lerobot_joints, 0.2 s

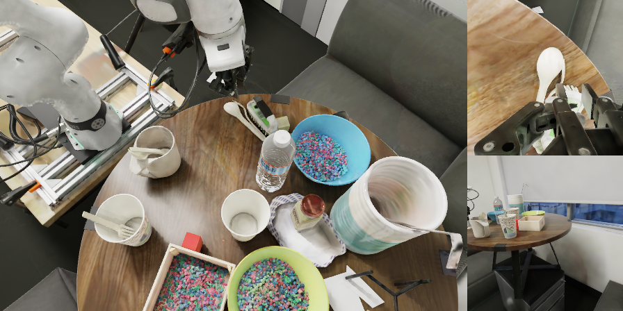R joints 19 -26 15 -146 13 131 22, 358 263 74, 10 16 -98, -10 98 15, 23. Camera 660 -93 651, -30 34 -89, 74 67 1
{"j1.pos": 19.3, "j2.pos": -25.6, "j3.pos": 14.9, "j4.pos": -146.4, "j5.pos": 12.8, "j6.pos": 130.6, "j7.pos": 21.6, "grip.pos": 26}

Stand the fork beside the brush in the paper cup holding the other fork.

{"j1.pos": 19.3, "j2.pos": -24.8, "j3.pos": 15.1, "j4.pos": -146.4, "j5.pos": 12.8, "j6.pos": 131.0, "j7.pos": 21.7, "grip.pos": 27}
